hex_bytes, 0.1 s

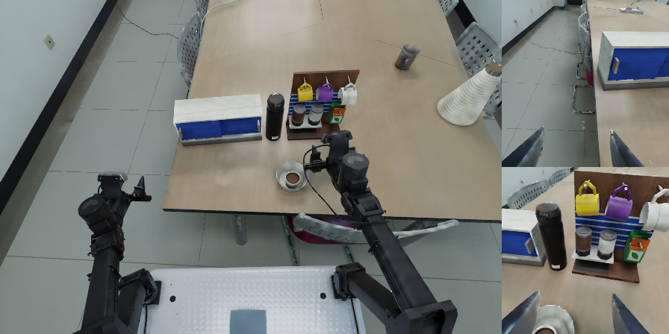R 209 672 458, -16 32 93, 99 0 17, 60. L -389 742 390, 6 26 96, 100 -1 -6, 57. Camera 921, -2 87 50, 100 2 0

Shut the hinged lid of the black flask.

done
